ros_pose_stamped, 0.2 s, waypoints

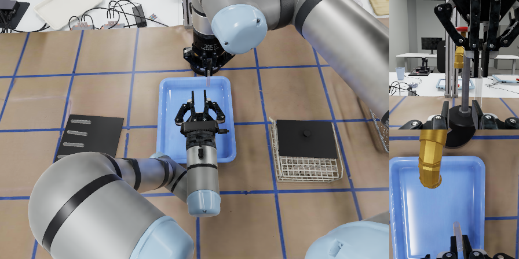R 604 -46 241, 0 0 -100, 1 -100 0, 10. L 554 -17 199, 100 1 -4, 1 -100 3, 31. Camera 176 -17 806, 41 2 -91, -2 -100 -3
right_pose: {position: {x: 0.6043, y: -0.0460, z: 0.2410}, orientation: {x: 1.000, y: 0.005, z: -0.002, w: 0.001}}
right_gripper: {position: 0.0103}
left_pose: {position: {x: 0.5537, y: -0.0174, z: 0.1986}, orientation: {x: 0.721, y: 0.016, z: 0.693, w: 0.008}}
left_gripper: {position: 0.0307}

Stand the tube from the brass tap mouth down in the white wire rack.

right_pose: {position: {x: 0.5918, y: -0.0970, z: 0.2417}, orientation: {x: 1.000, y: 0.003, z: 0.000, w: 0.002}}
right_gripper: {position: 0.0000}
left_pose: {position: {x: 0.5217, y: 0.0673, z: 0.1921}, orientation: {x: 0.789, y: 0.109, z: 0.600, w: 0.075}}
left_gripper: {position: 0.0296}
